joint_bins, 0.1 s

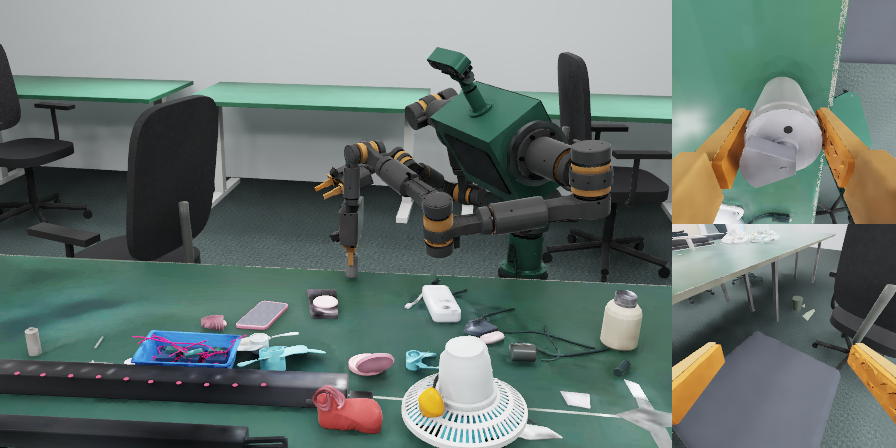R joints 106 -85 66 140 -28 -56 -158, 357 -419 100, 94 1 -35, 2 -100 2, 72. L joints -26 105 -13 -66 -77 100 -51, 431 31 60, -1 0 -100, -48 -88 0, 34. Camera 1070 1679 799, -32 -88 -34, -94 34 0

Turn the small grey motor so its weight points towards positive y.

128 128 128 128 128 128 128 253 128 128 128 128 128 128 128 0
